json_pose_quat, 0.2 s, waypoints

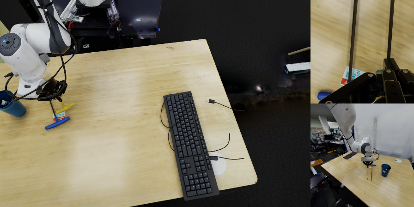R 573 -97 51, -3 0 -100, -55 84 1, 4. Camera 995 311 820, -45 1 -89, 2 100 1
{"arm": {"position": [0.573, -0.097, 0.051], "rotation": [0.013, 0.285, -0.958, -0.001], "gripper": 0.004}}

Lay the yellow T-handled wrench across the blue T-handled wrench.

{"arm": {"position": [0.579, -0.097, 0.039], "rotation": [0.003, 0.291, -0.957, -0.001], "gripper": 0.000}}
